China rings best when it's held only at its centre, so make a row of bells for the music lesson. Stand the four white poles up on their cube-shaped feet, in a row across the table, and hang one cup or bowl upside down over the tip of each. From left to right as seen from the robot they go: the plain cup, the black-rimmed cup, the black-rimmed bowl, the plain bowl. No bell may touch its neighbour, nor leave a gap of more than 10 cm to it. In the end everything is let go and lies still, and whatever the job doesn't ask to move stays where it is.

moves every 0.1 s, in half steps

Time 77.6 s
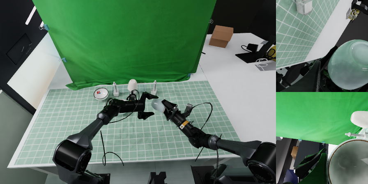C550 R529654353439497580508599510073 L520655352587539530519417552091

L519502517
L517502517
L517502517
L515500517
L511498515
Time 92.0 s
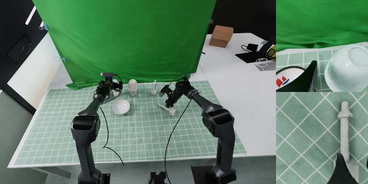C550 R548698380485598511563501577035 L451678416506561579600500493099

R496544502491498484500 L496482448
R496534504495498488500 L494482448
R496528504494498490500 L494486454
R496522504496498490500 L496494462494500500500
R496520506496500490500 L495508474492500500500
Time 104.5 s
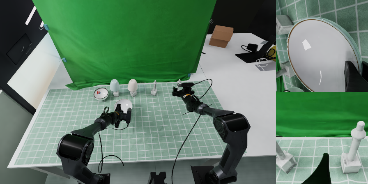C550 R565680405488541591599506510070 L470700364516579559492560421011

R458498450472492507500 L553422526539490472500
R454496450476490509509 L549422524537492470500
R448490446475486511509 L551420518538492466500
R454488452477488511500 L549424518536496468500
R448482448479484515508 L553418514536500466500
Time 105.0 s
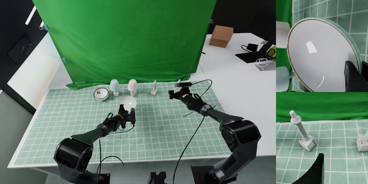C550 R557678394479555581598515515083 L478693364525567570508571430011

R444474445481484517508 L558414511536500464500
R448472452483484517500 L556416509534500465500
R444464451487480517507 L556412507532502463500
R440458449489478520507 L556410505532502459500
R444454451491478520500 L552412502530502459500
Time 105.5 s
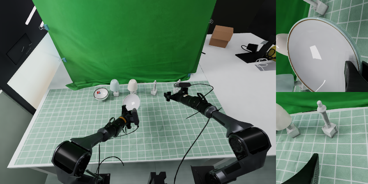C550 R549672385466560572594527521094 L486687362535555576521574436011

R442450451491478520506 L554410498530504459500
R440446449493476520505 L554408494530506459500
R444448451495476520500 L552410494528506459500
R442444449497474520500 L552408490528508459500
R442442447497474522500 L553406486526508457500
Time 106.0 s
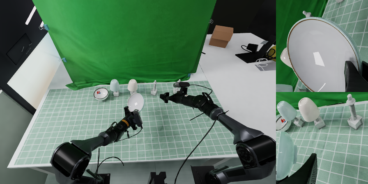C550 R539662373447558562584542533099 L496680358547540578537572441011

R446444452497476520500 L547408486526508459500
R444444449497474520500 L547406482524510457500
R442442445499472520500 L547404476524512455500
R448448450499474518500 L543408478522512457500
R448452448499472518500 L541406476522512457500
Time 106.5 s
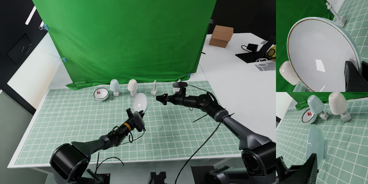C550 R530653363431552551573554543099 L503673352558526577549565441011

R452456450499472518500 L539408476520512459500
R454460452501474516500 L535410476520512461500
R464466464501480512500 L527420481518508467500
R467472468502482510500 L523422483517508469500
R471476473500484510500 L521426483517508471500
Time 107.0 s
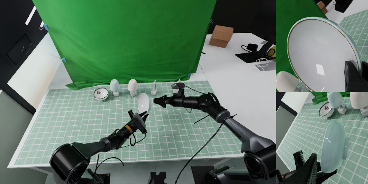C550 R524649356422547541563560550099 L508668348566515574555557439011

R471478475502484510500 L519426485517508473500
R473480475502484508500 L517428487517508475500
R475480479502486508500 L515430487517506477500
R477482479502488508500 L515432487517506477500
R479480481502488508500 L515432489517506477500
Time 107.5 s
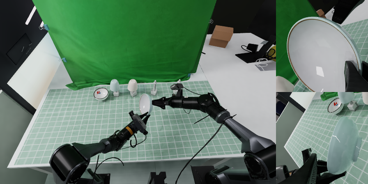C550 R521647352418545535557563553099 L511665345569510572557553437011

R479482479502488508500 L512432491517506477500
R481486483502490506500 L510434492517504479500
R485486487502492504500 L508440492517504483500
R488490491502494504500 L506444496517502485500
R488490493502494504500 L506444498517502487500
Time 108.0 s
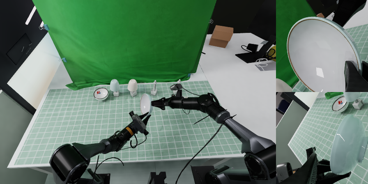C550 R520646350416543533554564555099 L511664344570508571559550437011

R490490496502496502500 L506444498517502487500
R490490496 L506444498517502487500
R492492496 L504450498515502487500
R494494498 L504462500512500491500
R496496500 L504476502508500494500
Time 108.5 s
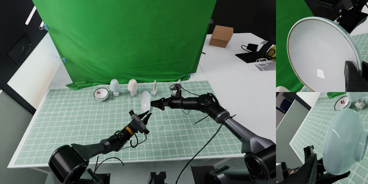C550 R519645350415543532553564556099 L512658344571499570561551439011

R498496500 L502488502
L498496504
hold
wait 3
R484510507
R467518513500502500500
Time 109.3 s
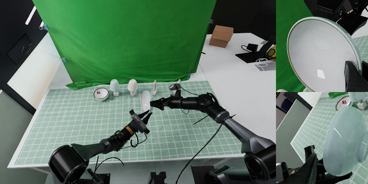C550 R518645349415542531552564557099 L512657344571498570561551439011

R459524518
R461526524
R467524525
R479518519
R483516517
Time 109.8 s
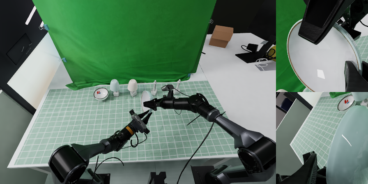C550 R510648351414542531552564557099 L512656344571498570561551440011

R485514515
R485514515
R485514515
R485516515
R485516515
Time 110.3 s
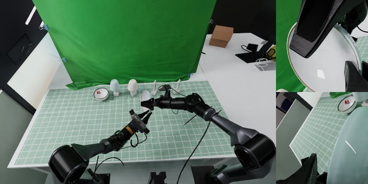C550 R507650353414542531552564557099 L512656344571498570561551440011

R487514513
R492512510
R496510508
R500508506500502498495
R500508506500502498495
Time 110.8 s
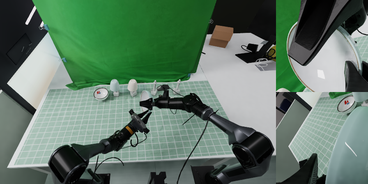C550 R505651354415542531552564556096 L512656344571498571562551440011

R502506506500502498491
R500504504500500498491
R500502502500500500491
R500500500500500500491
R502500498500500500491
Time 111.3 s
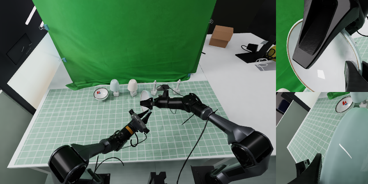C550 R505652355415542532553564556087 L512656344571497571562551440011

R500500498500500500495
R500500498500500500495
R500500498500500500495
R500500498500500500505
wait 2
L502502498498500502523
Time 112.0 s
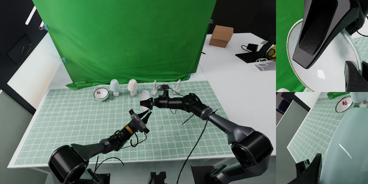C550 R505652355415542532553564556087 L512656344571497571562551440015

R500498498 L502504498498500502523
L481508481498500502514
L456516464
L445526471494494510500
L444532489493490514500
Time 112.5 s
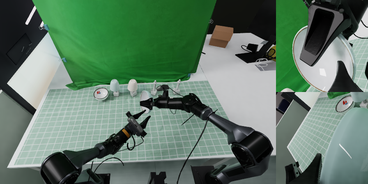C550 R505652354415543532553564556087 L508654340571495570561553441032

R515506519511500488500 L449540528491482524500
R528516537521500477500 L450548554490476534500
R536520550529500469500 L451552570488474540500
R543522560532500467500 L450546578490474540500
R536514550525500475500 L461540560489480528500
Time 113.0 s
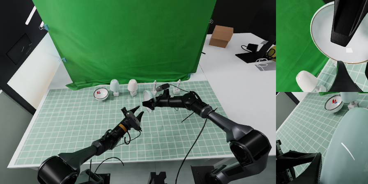C550 R509656359421550535560549563087 L500659349561509579557564448032

R536514550523500473500 L457544558487480527500
R540516554525500471500 L449548564485478531500
R534510548521502477500 L454544554485482527500
R540512552523502475500 L449546556483482527500
R544512556525500471500 L443548557481480529500
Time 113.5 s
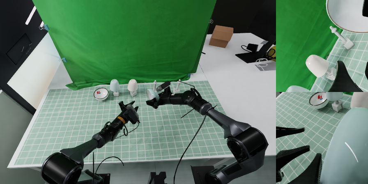C550 R516661366431559541566527570087 L491663362547524585550572452032

R540510550523500475500 L450544550483484527500
R544510554523500473500 L444548547481484529500
R547510556523500471500 L438550551479482529500
R542506552523500475500 L444546544481484525500
R546504554523500473500 L438546543479484525505
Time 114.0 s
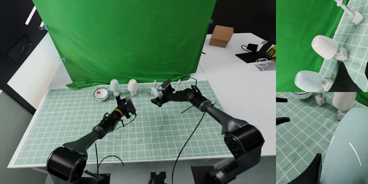C550 R524665374441566547567506574087 L481669372533538586540577450034

R547502556525500471500 L432548545475484525505
R544500552523500475500 L436546539477486523500
R546498554523500473500 L430548535473488525500
R547498556525500471500 L426550537473488527500
R546496554523500473500 L428546533473490525500
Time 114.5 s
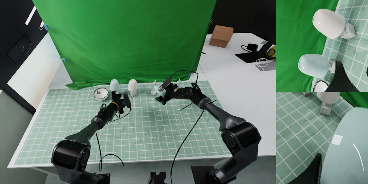C550 R532667382453570554563484576087 L469674381519553583531577444037

R547494556523500473500 L425548531471490523500
R547492558523498473500 L421548528469492523500
R546490554523498475500 L425546525469494521500
R546488554525498473500 L425548523467494517500
R546486556525498473500 L423548521467494517500
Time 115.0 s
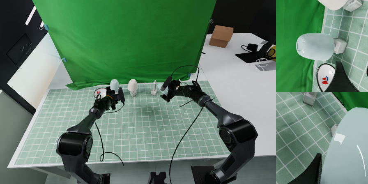C550 R540669390463571560556466575087 L455679389506567574522572434037

R544484554525498473500 L423548517467494517500
R546482556525498473500 L419548512465496514500
R546482556523496473500 L415548512463498514500
R544482554523496473500 L413548510463500514500
R546482554523496473500 L416548504463502510500
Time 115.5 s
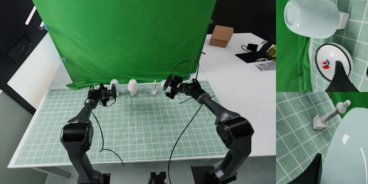C550 R547669398474570566545448573087 L438684394496579561514561422037

R546480552523496471500 L416548500462502508500
R544480552523496471500 L416546496462504506500
R551478558526494467500 L444538491472502503500
R557480563528494463500 L473530487482500499500
R561484563526492459500 L493524486488500497500
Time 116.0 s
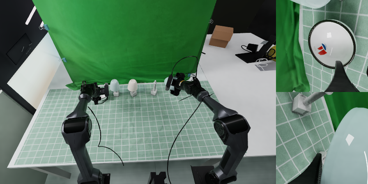C550 R556670406486567573527431568087 L426688396493587549510549414037

R555486559522492463500 L501520488490498496500
R548486550519494469500 L501520488490498496500
R538484540515494475500 L501520488490498496500
R533486534515496481500 L500516490492498496500
R527484529513498485500 L500510494
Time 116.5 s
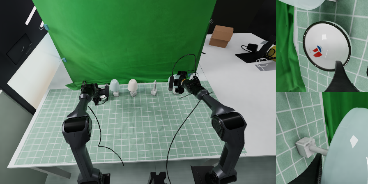C550 R564671413495564577509424564087 L426690395494589545510546412037

R523484527511498488500 L498504498
R521484525510498490500
R521486523510498490500
R521486523511498488500
R519486523510498490500
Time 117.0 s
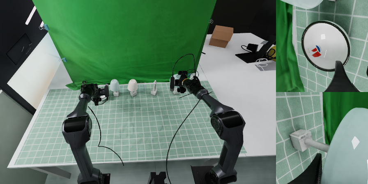C550 R568672415499563578501422563087 L426691395495589545511545412037

R513484519508500496500
R509480516508500500500
R507478514508500500500
R505480512508500500500
R505482512508500502500
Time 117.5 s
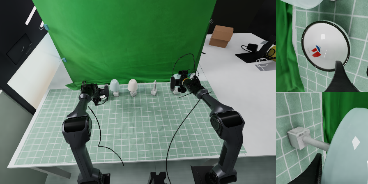C550 R568672416500562578500422562087 L426691394495589545511545411037

R505482512508500502500
R506484510506500500500
R502488508
R500494504
hold
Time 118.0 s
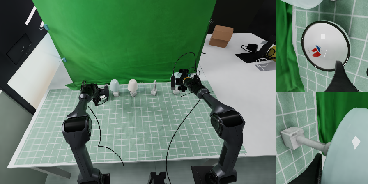C550 R569670417500560580500420560087 L426691394495589545511545411037

hold
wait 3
R504522508502500502500
R505540516504500502500
R507550518
R509554514502502502500
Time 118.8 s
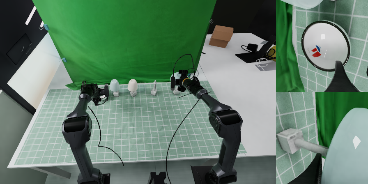C550 R569673420499557582500418557087 L426691394495589545511545411037

R508540506
R506532504
R504526502
R504526502
R506530500
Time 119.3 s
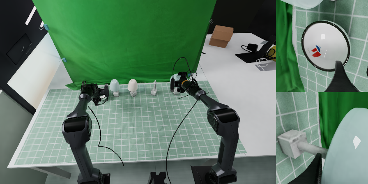C550 R570679422499556583501417556087 L426691394495589545511545411037

R506524498
R506524496
R504526496
R504526496
R504522496
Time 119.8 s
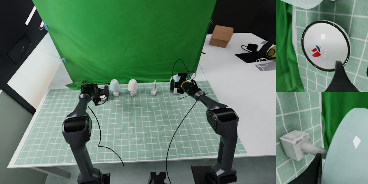C550 R571682423499556583501417556087 L426691394495589545511545411037

R504518494
R504512494
R504512494
R504512494
R504512494
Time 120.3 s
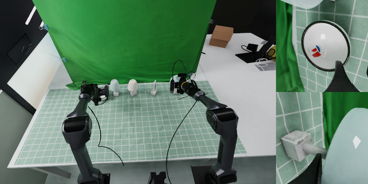C550 R571683423499556583501417556087 L426691394495589545511545411037

R504510494
R504506496
R504504496
R502504498
R502504498
R502504498
R502502498
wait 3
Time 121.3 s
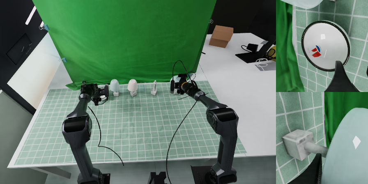C550 R571683423499557582501418557087 L426691394495589545511545411037

hold
R500502498500500500514
R500502498500500502514
R500502500500500502509
hold
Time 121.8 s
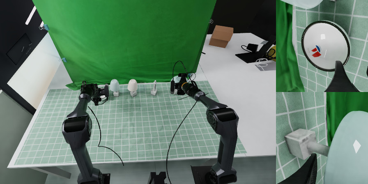C550 R571684422499557582501418557099 L426691394495589545511545411037

R498496502
R498496502
R498496502
R498496502
hold
hold
